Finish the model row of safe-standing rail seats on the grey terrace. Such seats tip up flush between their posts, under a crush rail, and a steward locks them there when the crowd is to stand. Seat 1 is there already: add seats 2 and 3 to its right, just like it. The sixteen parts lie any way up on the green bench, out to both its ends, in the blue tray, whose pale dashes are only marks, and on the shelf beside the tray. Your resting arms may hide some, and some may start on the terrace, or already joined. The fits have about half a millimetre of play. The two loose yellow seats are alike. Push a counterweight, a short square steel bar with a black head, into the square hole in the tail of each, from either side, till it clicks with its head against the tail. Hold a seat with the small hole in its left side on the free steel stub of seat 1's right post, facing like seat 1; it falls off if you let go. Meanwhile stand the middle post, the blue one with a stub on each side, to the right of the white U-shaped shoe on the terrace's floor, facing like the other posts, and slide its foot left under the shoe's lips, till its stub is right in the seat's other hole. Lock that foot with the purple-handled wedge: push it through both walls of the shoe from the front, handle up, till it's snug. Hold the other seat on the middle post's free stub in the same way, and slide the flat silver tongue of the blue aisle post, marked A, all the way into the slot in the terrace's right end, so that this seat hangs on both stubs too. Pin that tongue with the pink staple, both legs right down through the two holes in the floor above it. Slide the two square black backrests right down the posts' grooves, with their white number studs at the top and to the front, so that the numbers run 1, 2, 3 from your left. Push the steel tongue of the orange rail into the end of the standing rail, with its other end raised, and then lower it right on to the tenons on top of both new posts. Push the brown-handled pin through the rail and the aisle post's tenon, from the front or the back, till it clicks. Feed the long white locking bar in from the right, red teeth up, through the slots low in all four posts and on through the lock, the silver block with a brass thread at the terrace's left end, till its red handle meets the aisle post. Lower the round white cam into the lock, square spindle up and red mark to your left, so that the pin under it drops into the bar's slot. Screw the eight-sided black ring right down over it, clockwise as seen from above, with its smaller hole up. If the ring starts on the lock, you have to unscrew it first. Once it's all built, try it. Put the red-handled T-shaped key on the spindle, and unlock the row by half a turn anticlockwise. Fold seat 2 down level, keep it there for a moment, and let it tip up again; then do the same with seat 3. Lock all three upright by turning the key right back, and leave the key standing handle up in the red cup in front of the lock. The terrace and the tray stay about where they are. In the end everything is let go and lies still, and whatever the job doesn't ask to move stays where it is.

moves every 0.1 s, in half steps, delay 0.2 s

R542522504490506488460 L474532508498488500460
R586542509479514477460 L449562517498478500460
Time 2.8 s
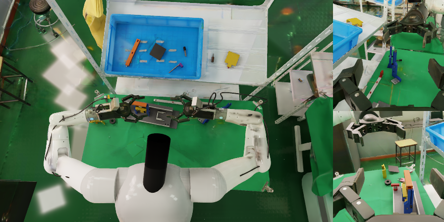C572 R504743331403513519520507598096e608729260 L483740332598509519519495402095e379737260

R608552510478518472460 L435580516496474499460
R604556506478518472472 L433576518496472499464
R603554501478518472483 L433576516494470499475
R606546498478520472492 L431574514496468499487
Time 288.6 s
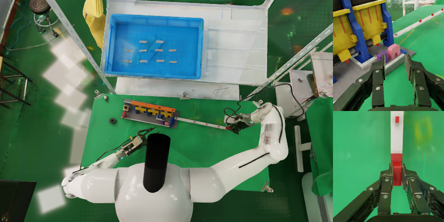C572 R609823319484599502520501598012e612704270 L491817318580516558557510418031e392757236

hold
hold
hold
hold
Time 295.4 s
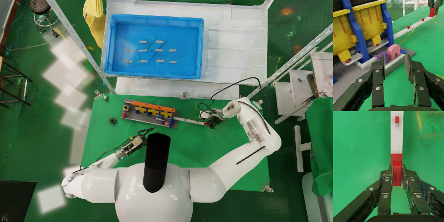C572 R575822327485599502521501598012e608704279 L491817318580516558557510418031e392757236

R483500506
R490500502
R496500501
hold
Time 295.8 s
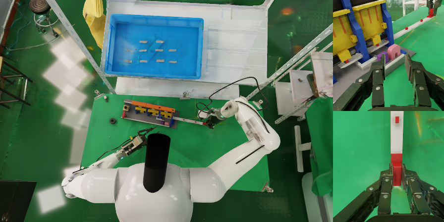C572 R572822327485599502521501598012e607705280 L491817318580516558557510418031e392757236

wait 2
R498500502498500500515
R498500502498500500515
R498500500500500500512
hold
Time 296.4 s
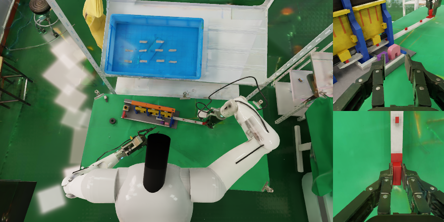C572 R572822328485599502521501598018e606705280 L491817318580516558557510418031e392757236

hold
hold
hold
R500500498502500512500
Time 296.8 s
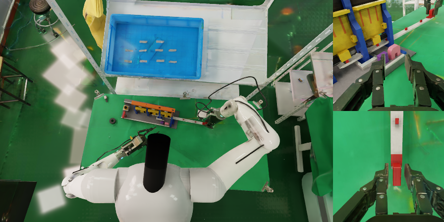C572 R571822328485599502521501598025e607705279 L491817318580516558557510418031e392757236

R500500498506500527500
R506498499507506533500
R504498501507506533500
R502496502507504533500
R500496500505504535500
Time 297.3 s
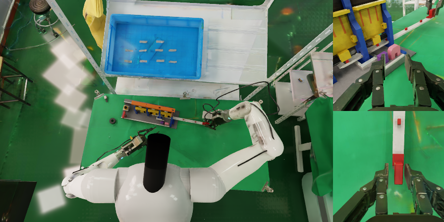C572 R572822328464593506518500598025e610708273 L491817318580516558557510418031e392757236

R498498502501504520500
R491498503499504508500
R491496505
R498498502
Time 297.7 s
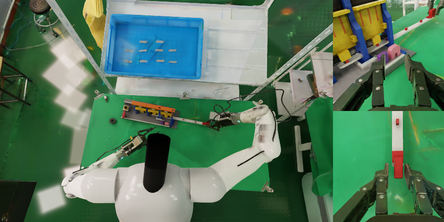C572 R572822327451587509520502598025e610712272 L491817318580516558557510418031e392757236

hold
R498498502
hold
R500498502500500500475
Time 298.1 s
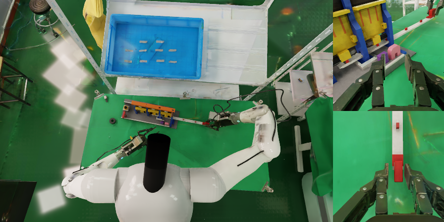C572 R572822327451587509520502598025e610712272 L491817318580516558557510418031e392757236

R502498502500500500474
R500500500500500500485
R500500500500500500489
R498500500500500500489
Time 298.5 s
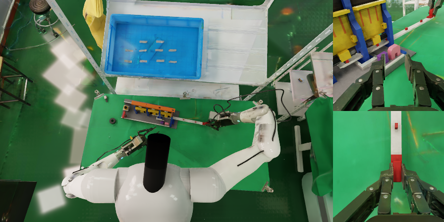C572 R572822328451587509520501598012e610712272 L491817318580516558557510418031e392757236

R500500500500500500489
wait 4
R500496500
R500494500
R498494500
R498496500
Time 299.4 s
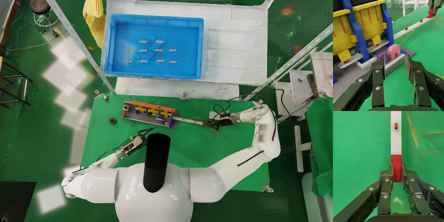C572 R572822328451587509520501598012e610712272 L491817318580516558557510418031e392757236

hold
hold
hold
hold
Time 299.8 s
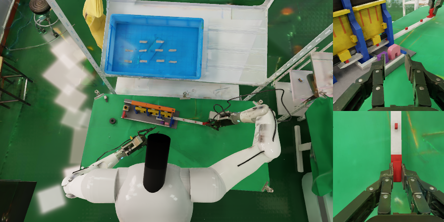C572 R572821327451587509520501598012e610712272 L491817318580516558557510418031e392757236

R494498501
R490498502
R487500504
R487500504
R485500504
R485502504
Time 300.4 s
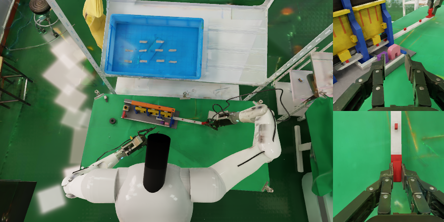C572 R569821328451587509520502598012e610712272 L491817318580516558557510418031e392757236

R488502502
R490502502
R490502502
R485502504
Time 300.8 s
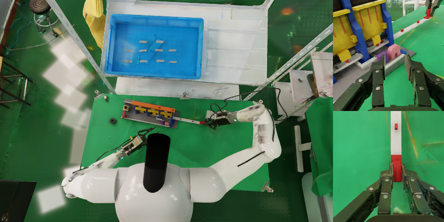C572 R567821329451586509520501598012e610711272 L491817318580516558557510418031e392757236

R485502504
R483500504
R483500504
R485500504
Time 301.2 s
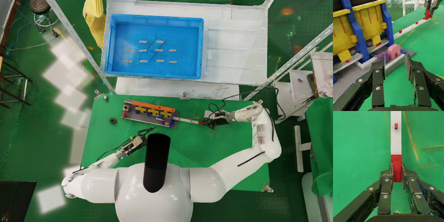C572 R564821329451587509520502598012e610711271 L491817318580516558557510418031e392757236

R483500506
R481500505
R481500505
R483500506
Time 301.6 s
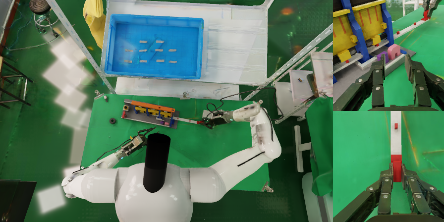C572 R562821329451587509521502598012e610711272 L491817318580516558557510418031e392757236

R483500506
R481500505
R481500505
R483500506
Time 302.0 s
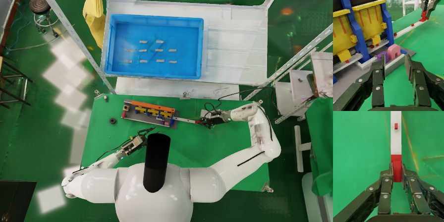C572 R559821330451587509521502598012e610711272 L491817318580516558557510418031e392757236

R483500506
R481500505
R481500505
R481500505
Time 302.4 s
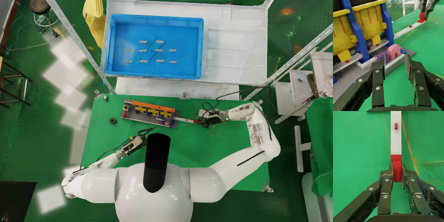C572 R556821331451587509521502598012e610712273 L491817318580516558557510418031e392757236

R483500506
R483500506
R481500503
R481500505
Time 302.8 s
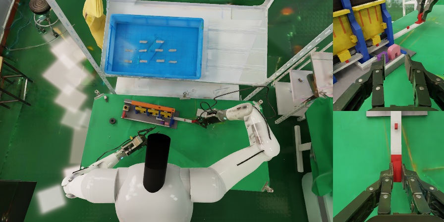C572 R553821331451587509521502598012e609712273 L491817318580516558557510418031e392757236

R481500505
R483500506
R483500504
R481500505
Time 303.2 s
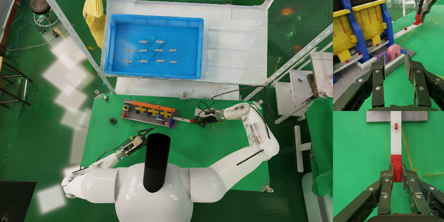C572 R550821332451587509520502598012e609712274 L491817318580516558557510418031e392757236

R481500505
R481500505
R483500504
R481500505
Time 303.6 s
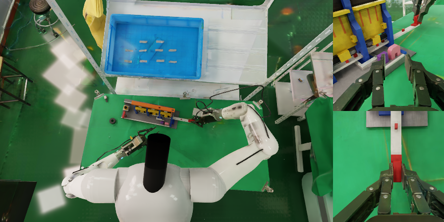C572 R547821332451587509521502598012e608712275 L491817318580516558557510418031e392757236

R481500505
R481500505
R481500505
R481500503
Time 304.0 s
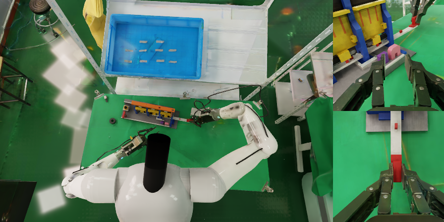C572 R545821333451587509521502598012e608712276 L491817318580516558557510418031e392757236

R481498503
R481498505
R479500505
R479500505
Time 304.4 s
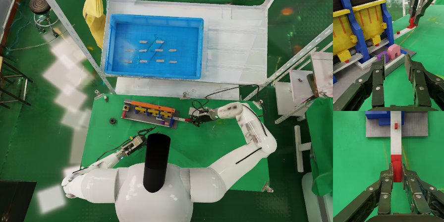C572 R542821334451587509521502598012e607712277 L491817318580516558557510418031e392757236

R481498503
R481498503
R481500505
R479500505
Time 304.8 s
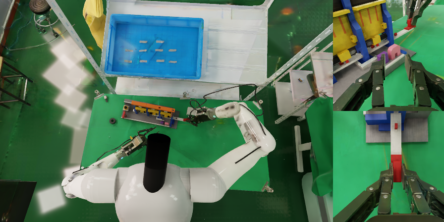C572 R539821334451587509521502598012e606713278 L491817318580516558557510418031e392757236

R479498505
R481498503
R481500505
R479500505
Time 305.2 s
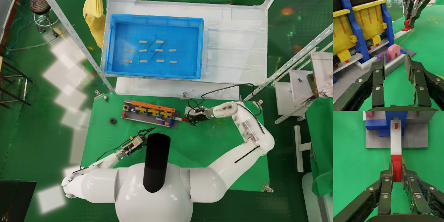C572 R536821335451587509521502598012e605713279 L491817318580516558557510418031e392757236

R479500505
R481498503
R481498503
R481500505
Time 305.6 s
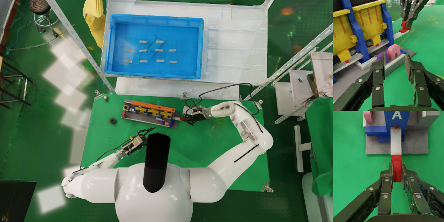C572 R533821335451587509521502598012e604713281 L491817318580516558557510418031e392757236

R479500505
R479498505
R481498503
R481500503
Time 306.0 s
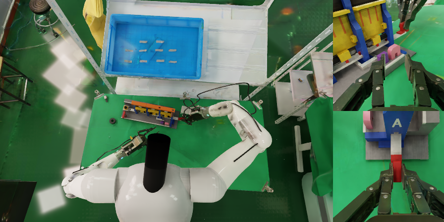C572 R531821336451587509520502598012e603714282 L491817318580516558557510418031e392757236

R479500505
R479498505
R481498503
R481500503
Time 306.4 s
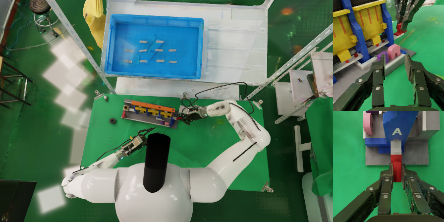C572 R527822337451587509520502598012e602714283 L491817318580516558557510418031e392757236

R481500505
R481498503
R481498503
R485500504
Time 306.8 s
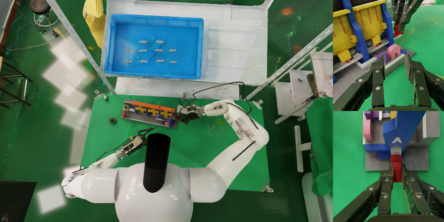C572 R525822337451587509520502598012e601714285 L491817318580516558557510418031e392757236

R483500504
R483498504
R488498502
R492498501
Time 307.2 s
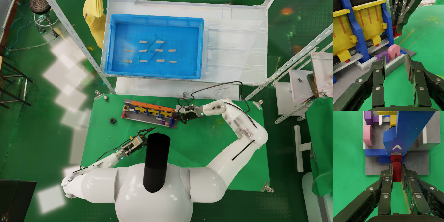C572 R522822338451587509520502598012e600714286 L491817318580516558557510418031e392757236

R494500501
R494500501
R494498501
R494498501
R496500501
R496500501
R496498501
R496498501
R496500501
R496500501500500500514
R496498501500500500514
R496498499500500500512
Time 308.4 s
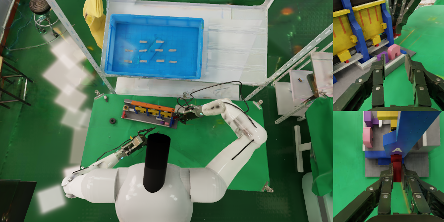C572 R522822338451587509520502598013e599714286 L491817318580516558557510418031e392757236

R506502501
R506502501
R506502501
R504502501
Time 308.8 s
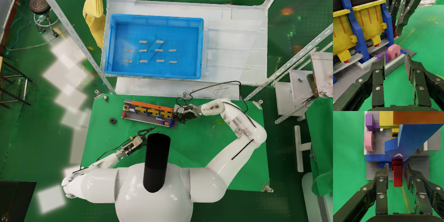C572 R521821338451587509520502598025e599714287 L491817318580516558557510418031e392757236

R504494499
R506486499
R508472499
R506464499
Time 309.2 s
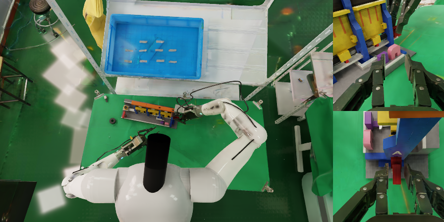C572 R522820338451587509520501598025e600713286 L491817318580516558557510418031e392757236

R506460499
R509460497
R506476499
R500492500
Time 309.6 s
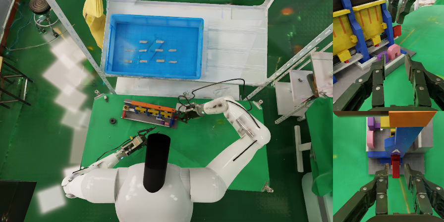C572 R524813338451587509520501598025e601710286 L491817318580516558557510418031e392757236

hold
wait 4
L453492505490492497500
L405482510481486495500
L378482516478484499500
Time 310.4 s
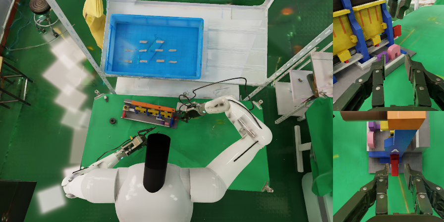C572 R524812338451587509520501598025e602709285 L489816318580515559558506419031e389754235

L380482516478484501500
L383480515476484500500
L381478514476484500500
L381476514478484501500
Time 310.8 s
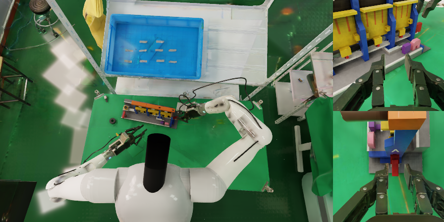C572 R524812338451587509520501598025e602709285 L468812321574523564566494425031e379742233

L383476513476484500500
L383476515475484502500
L382476517475484504500
L382478521471484504500
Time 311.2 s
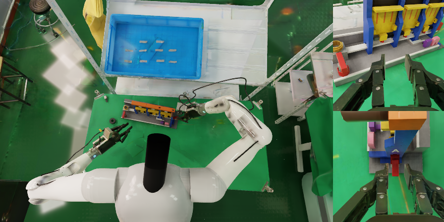C572 R524812338451587509520501598025e602709285 L445807324566534567574480436031e369724234

L385478523471484504500
L391480536471484508500
L400484546469482507500
L415492556470484510500
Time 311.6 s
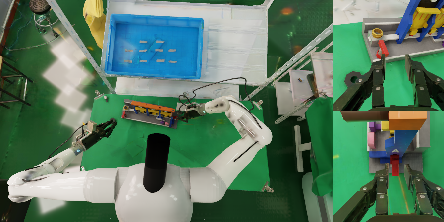C572 R524812338451587509520501598025e602709285 L419803329556551565583467454031e365704239

L430502562470484512500
L441516570469484516500
L443524580469480518500e506614499
L439540596464472521500e515648533
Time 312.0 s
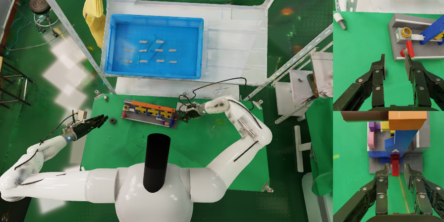C572 R524812338451587509520501598025e602709285 L409802338549565558587461471031e364698241

L413552622461460529500e530660581
L383566648460446540500e544652626
L363572673458434548500e560634669
L358564689465426555500e574610695
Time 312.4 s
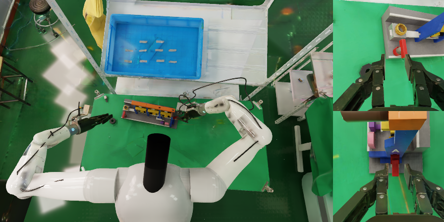C572 R524812338451587509520501598025e602709285 L416807340550573547586456476031e366711245

L367548696471422558500e589584712
L387524685483430556500e592558696
L415502659495440550500e592538668
L451488612503462537500e572518614
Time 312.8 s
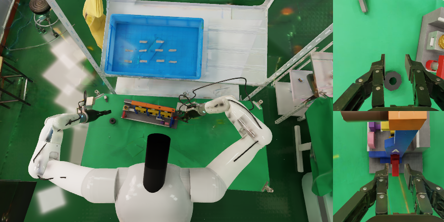C572 R524812338451587509520501598025e602709285 L406821353526588540595469505031e373725260

L490494553501486520500e543508561
L497506508497494508500
hold
L496500499
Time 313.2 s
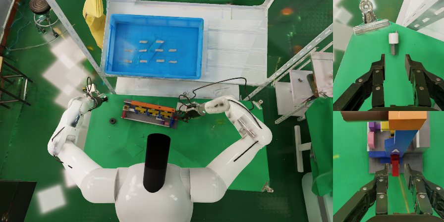C572 R524812338451587509520501598025e602709285 L398821371498591541595489528031e385730280

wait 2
L501516504495498507500
L504532511489494517500
L513522510492496511500
L509518509497500506500
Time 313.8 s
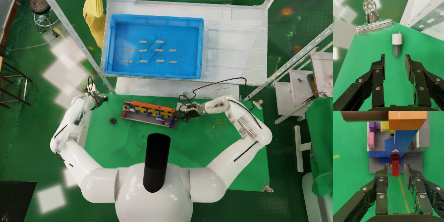C572 R524812338451587509520501598025e602709285 L397824371491592537595496532031e388730284

L495524505497498506500
L503526507497498506500
L505516505
L501512504
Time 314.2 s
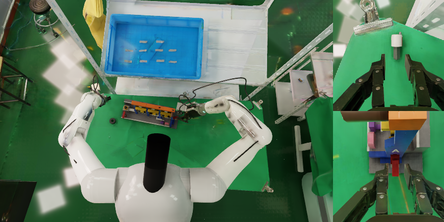C572 R524812338451587509520501598025e602709285 L398828373487593535595501533031e394732289

L497514504e500494502
L498518502e500496502
L499512504
L497512504
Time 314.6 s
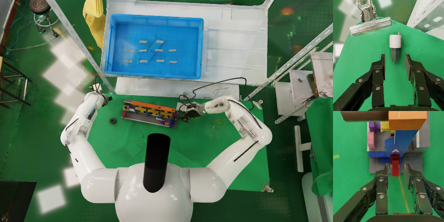C572 R524812338451587509520501598025e602709285 L398831373486593535594502533031e396732291

L500514502
L500510500
L500504500
hold
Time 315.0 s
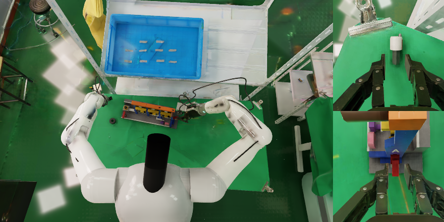C572 R524812338451587509520501598025e602709285 L398833374486593535594501533031e396733291

hold
L500504500
L500506498
L500508498
L500508500
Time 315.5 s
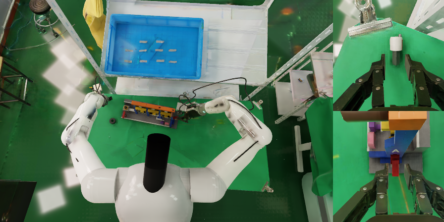C572 R524812338451587509520501598025e602709285 L398833374486593535594501533031e396733291

L500506500
L500506500
L500506500
L500506500
